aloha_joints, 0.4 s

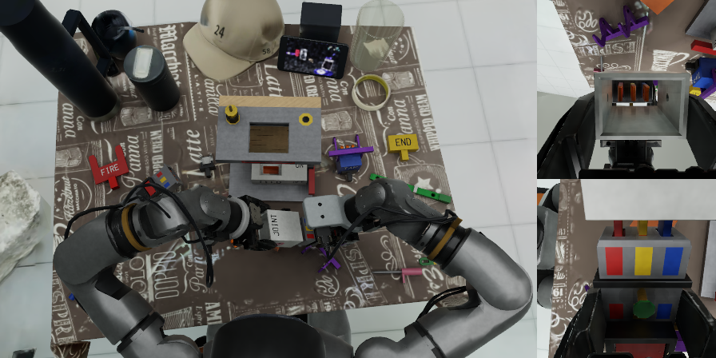R joints -82 -75 75 -21 54 30 60, 216 -74 124, -18 50 -85, 98 14 -12, 44. L joints -98 63 -60 -21 83 -72 22, 213 13 180, -2 -57 -82, 98 15 -13, 53. Camera 103 1 873, 27 2 -96, 1 -100 -2
[-1.713, 1.092, -1.052, -0.369, 1.444, -1.259, 0.377, 0.64, -1.436, -1.316, 1.306, -0.364, 0.942, 0.530, 1.049, 0.54]

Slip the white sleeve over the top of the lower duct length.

[-1.711, 1.064, -1.066, -0.359, 1.419, -1.250, 0.334, 0.14, -1.436, -1.316, 1.306, -0.364, 0.942, 0.530, 1.049, 0.00]
